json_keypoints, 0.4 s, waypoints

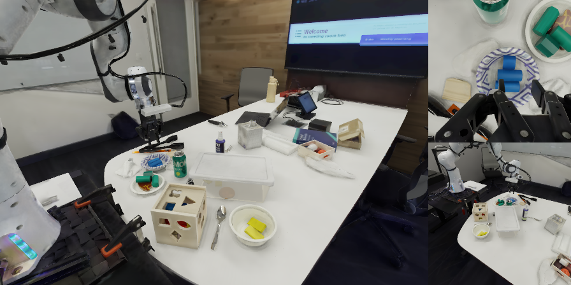R 520 328 151, -1 -16 -99, -100 0 1, 43. Camera 81 -513 586, 64 63 -44, 69 -72 -2
{"arm": {"points": [520.7, 347.2, 269.4, 551.3, 327.5, 150.9, 488.7, 327.6, 151.2]}}

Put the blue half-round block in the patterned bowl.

{"arm": {"points": [522.9, 347.5, 269.0, 553.7, 327.5, 150.6, 491.3, 327.7, 150.8]}}
